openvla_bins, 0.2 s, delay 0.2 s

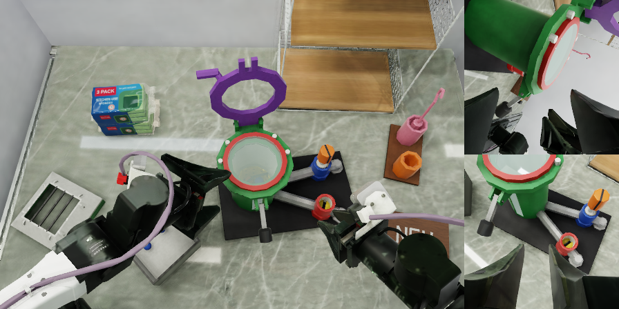R 173 113 681, -53 -54 65, 82 -53 22, 29. L -31 69 722, 53 -38 76, 24 -79 -56, 84. Camera 869, -3 -43 -90

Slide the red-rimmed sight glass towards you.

128 128 128 128 128 128 90 132 126 137 126 126 129 255
